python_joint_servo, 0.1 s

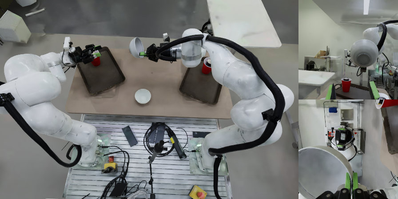R joints 20 -7 12 -126 97 123 -28, 434 67 336, 0 98 -19, 0 -19 -98, 4. L joints -13 -5 38 -140 -87 70 126, 451 321 331, 15 -95 26, -98 -11 14, 55. Camera -208 14 1062, 44 0 -90, 4 -100 2
right.servo_j([0.343, -0.114, 0.211, -2.202, 1.700, 2.146, -0.482])
right.gripper.move(0.004)
left.servo_j([-0.223, -0.088, 0.663, -2.441, -1.519, 1.216, 2.204])
left.gripper.move(0.055)

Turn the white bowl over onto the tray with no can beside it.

right.servo_j([0.342, -0.116, 0.210, -2.203, 1.698, 2.142, -0.481])
right.gripper.move(0.000)
left.servo_j([-0.258, -0.022, 0.651, -2.438, -1.578, 1.080, 2.306])
left.gripper.move(0.056)
